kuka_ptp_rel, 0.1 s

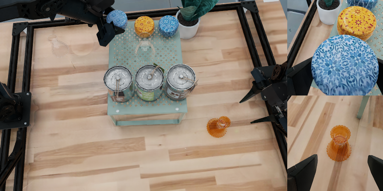R joints 61 33 27 -47 30 37, -107 -295 129, -18 68 -71, 97 25 -1, 62. L joints 32 89 70 -25 15 13, 198 65 199, 15 -70 -70, -98 -22 1, 64. Camera -263 24 775, 35 -2 -94, -10 -99 -2

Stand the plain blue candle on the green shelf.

R: PTP_REL {A1 -2.15, A2 0.26, A3 -1.35, A4 2.83, A5 -1.26, A6 -2.41}
R: GRIP(66.6)
L: PTP_REL {A1 -0.19, A2 -0.06, A3 -0.95, A4 1.38, A5 -0.26, A6 -0.03}
L: GRIP(23.3)
